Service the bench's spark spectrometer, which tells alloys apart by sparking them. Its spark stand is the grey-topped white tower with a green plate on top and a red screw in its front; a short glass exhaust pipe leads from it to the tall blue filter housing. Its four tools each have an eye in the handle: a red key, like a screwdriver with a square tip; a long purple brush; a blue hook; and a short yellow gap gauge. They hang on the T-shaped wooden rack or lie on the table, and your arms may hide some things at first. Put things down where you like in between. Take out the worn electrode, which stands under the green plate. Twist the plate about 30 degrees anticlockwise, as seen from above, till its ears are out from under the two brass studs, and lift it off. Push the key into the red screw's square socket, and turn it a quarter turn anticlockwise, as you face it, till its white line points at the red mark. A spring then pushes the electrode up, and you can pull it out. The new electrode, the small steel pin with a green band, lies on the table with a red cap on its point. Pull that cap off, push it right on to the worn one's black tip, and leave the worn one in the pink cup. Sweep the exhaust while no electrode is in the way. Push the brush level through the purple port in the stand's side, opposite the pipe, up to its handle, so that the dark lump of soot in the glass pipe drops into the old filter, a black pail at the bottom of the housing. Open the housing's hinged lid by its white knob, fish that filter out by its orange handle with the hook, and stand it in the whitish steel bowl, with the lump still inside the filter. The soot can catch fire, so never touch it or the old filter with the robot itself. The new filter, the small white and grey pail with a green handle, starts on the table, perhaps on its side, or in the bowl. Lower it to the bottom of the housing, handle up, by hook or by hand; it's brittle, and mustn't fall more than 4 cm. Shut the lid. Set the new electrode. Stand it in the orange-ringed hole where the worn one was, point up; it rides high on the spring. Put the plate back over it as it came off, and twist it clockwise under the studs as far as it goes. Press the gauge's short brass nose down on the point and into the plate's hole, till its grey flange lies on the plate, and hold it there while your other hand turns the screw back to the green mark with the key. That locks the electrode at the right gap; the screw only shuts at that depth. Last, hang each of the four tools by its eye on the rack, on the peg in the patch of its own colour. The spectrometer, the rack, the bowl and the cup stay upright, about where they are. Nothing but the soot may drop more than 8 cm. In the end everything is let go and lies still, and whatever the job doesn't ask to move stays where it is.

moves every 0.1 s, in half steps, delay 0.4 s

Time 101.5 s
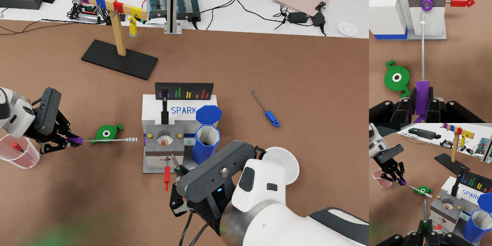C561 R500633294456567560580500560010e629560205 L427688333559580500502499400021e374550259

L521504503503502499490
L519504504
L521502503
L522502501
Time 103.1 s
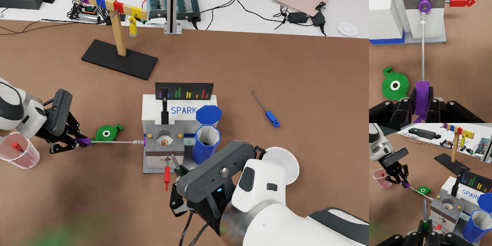C561 R500633294456567560580500560010e629560205 L432690334558581499498500400021e373551264

L487494495501504498490
L485494494
L492488491500502496490
L499482490502500492490
L501478487501500491490
L504474486503500490490
L499476490502498492490
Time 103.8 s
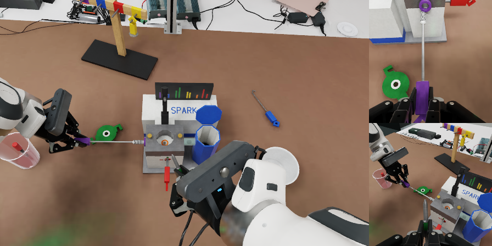C561 R500633294456567560580500560010e629560205 L432690334559581499499500400021e373551264

L497480494503498495490
L495482493
L495484493
L495484493
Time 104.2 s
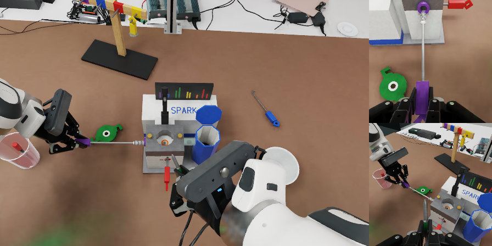C561 R500633294456567560580500560010e629560205 L432690333560580498498498400021e373551264

L495484493
L495484493
L495484493
L495484493
L495486493
L495492493
L494496494
